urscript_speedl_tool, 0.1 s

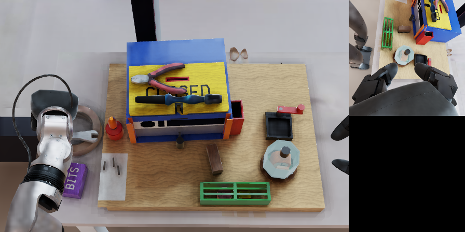R 261 704 289, -63 74 25, 2 -31 95, 30, tips -12 57 127, -13 96 125, -47 34 57. L -233 847 389, 3 99 -17, 6 16 99, 26, tips 25 60 120, 28 93 125, 51 33 44. Camera 892, -1 89 45, 100 1 0

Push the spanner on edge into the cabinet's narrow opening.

speedl(in_tool([0.000, 0.000, 0.000, 0.00, 0.00, 0.00]), a=5) # right
rq_move(158) # right
set_thumb([0.000, 0.000, 0.000]) # right
set_index([0.000, 0.000, 0.000]) # right
set_middle([0.000, 0.000, 0.000]) # right
speedl(in_tool([0.000, 0.004, 0.038, 0.00, 0.00, 0.00]), a=5) # left
rq_move(168) # left
set_thumb([0.000, 0.000, 0.000]) # left
set_index([0.000, 0.000, 0.000]) # left
set_middle([0.000, 0.000, 0.000]) # left
